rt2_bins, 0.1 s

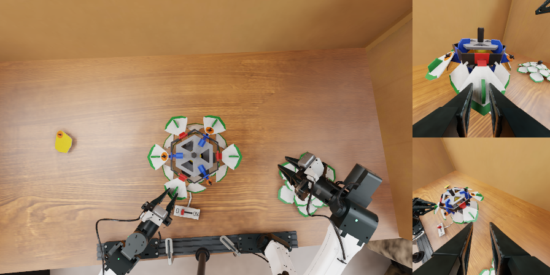R 285 -260 335, 60 63 -49, 68 -73 -11, 27. L 208 78 181, 79 -59 -17, -59 -81 3, 26. Camera 271 -28 1115, 12 -2 -99, -4 -100 1

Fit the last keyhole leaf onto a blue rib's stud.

0 128 128 128 128 128 128 185 126 130 134 128 129 129 186
